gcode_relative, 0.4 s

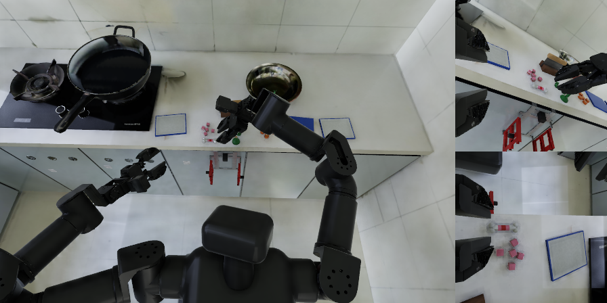R 541 77 56, 2 57 -82, 100 -3 0, 29. L 418 304 76, 77 -48 -42, -61 -37 -70, 42. Camera -13 26 961, 47 1 -88, 3 -100 0

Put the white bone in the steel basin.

T1 G91 G1 X1.0 Y5.3 Z-19.6 A0.0 B0.0 C0.0 S30.1
T2 G91 G1 X0.0 Y0.0 Z0.0 A0.0 B0.0 C0.0 S42.5
